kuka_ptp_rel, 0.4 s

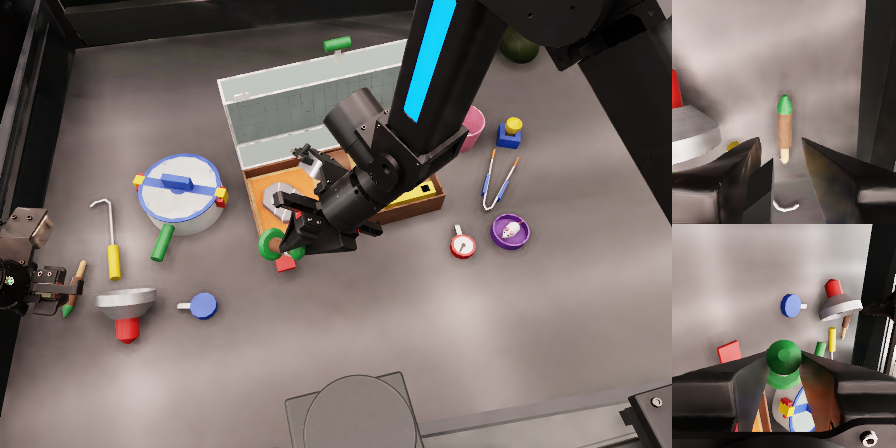R joints 25 149 65 16 -39 37, 316 25 141, -2 69 -72, 6 72 69, 22. L joints 21 154 70 5 9 39, 365 366 62, 22 -8 -97, 31 95 -1, 31. Camera 32 38 713, 47 -11 -88, -24 -97 0

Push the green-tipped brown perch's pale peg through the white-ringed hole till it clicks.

R: GRIP(0.0)
L: PTP_REL {A1 -0.23, A2 2.72, A3 1.89, A4 0.80, A5 -0.02, A6 -0.33}
L: GRIP(31.9)
